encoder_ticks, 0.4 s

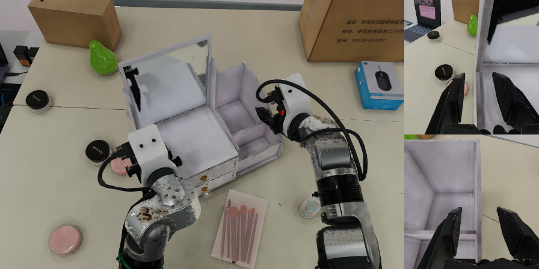R joints -63 -25 11 44 18 37 27, 475 -104 105, 75 42 -51, 49 -87 -1, 43. L joints -33 -3 -8 -26 -36 60 78, 350 137 140, 80 46 -38, 50 -87 0, 32. Camera 64 12 668, 51 3 -86, 6 -100 0
1327,1769,2168,2546,2250,2466,2352,43,1669,2012,1958,1749,1642,2731,2930,32

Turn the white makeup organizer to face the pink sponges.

1301,1791,2179,2652,2230,2388,2368,22,1682,2019,1948,1787,1668,2687,2903,22
